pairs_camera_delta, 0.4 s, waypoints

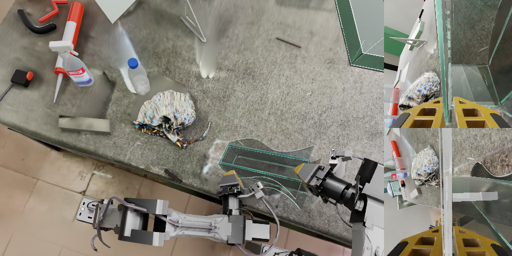R 295 119 825, -58 -31 75, 51 58 63, 6. L 127 144 928, 10 -79 60, 48 57 67, 5. Camera 1051, 0 -30 -96

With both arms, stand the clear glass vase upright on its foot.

R: position x=-36 y=-47 z=-72 rotation rx=+5.5 ry=+13.3 rz=-7.5 grip=-5 | L: position x=-4 y=-17 z=-37 rotation rx=+2.1 ry=+12.6 rz=-9.3 grip=-5
